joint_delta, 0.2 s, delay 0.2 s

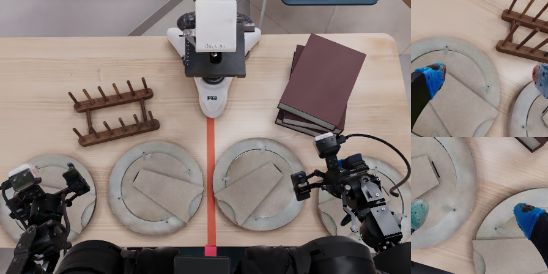R joints -17 50 -6 99 45 5 -46, 243 -248 96, 42 15 -89, 29 -96 -2, 92. L joints 49 -49 -14 108 -70 21 2, 231 348 153, 77 25 -59, 40 -91 14, 89. Camera 7 3 998, 34 1 -94, -2 -100 -1

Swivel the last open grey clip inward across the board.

R434553591457540583538501 L500500500500500500500501
